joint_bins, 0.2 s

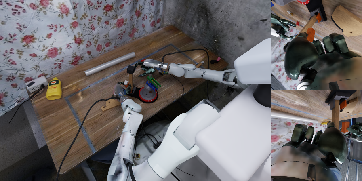R joints -47 -34 -33 -89 -32 15 -9, 570 8 134, 20 87 -46, -85 -8 -52, 42, tips 40 -131 245, 41 -184 245, 37 -138 147, 59 -137 142, 72 -143 123. L joints 60 62 30 -129 -28 31 30, 521 129 142, 33 -77 -54, 84 51 -20, 18, tips -30 157 229, -30 186 228, -9 153 138, 12 156 132, 27 165 118. Camera -57 482 1002, 47 -35 -81, -59 -80 0

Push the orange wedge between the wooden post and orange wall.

132 138 122 143 119 121 121 118 128 128 128 128 128 128 128 128 128 128 128 128 128 128 128 109 113 157 130 160 159 138 0 128 128 128 128 128 128 128 128 128 128 128 128 128 128 128
